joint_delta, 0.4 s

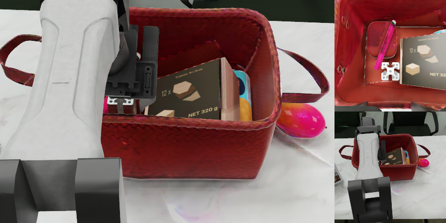R joints -14 89 85 -58 2 3, 329 -84 182, 45 -15 -88, -30 -95 1, 74. Camera -135 -39 711, 62 -17 -76, -26 -97 0

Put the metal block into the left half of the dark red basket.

R501480568473504505500
